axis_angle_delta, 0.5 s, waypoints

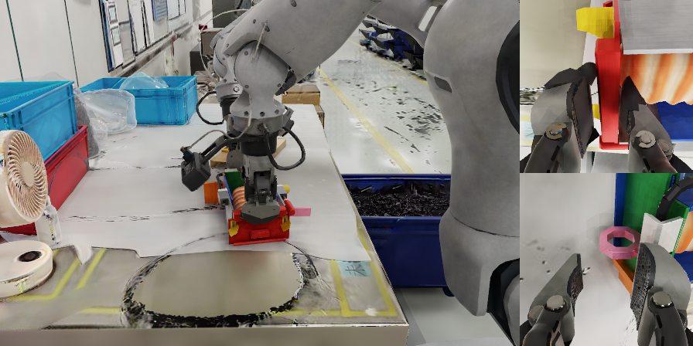R 471 -84 53, -8 47 -88, -15 86 48, 36. L 437 129 58, 0 -3 -100, 17 -99 2, 14. Camera 447 791 400, -2 -93 -38, -100 2 0

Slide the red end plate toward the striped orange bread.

right position: -0.2 1.3 0.1; rotation: 0.95 0.07 0.29 0.4; gripper: 3.7
left rotation: -0.41 -0.26 -0.87 0.1; gripper: 0.0
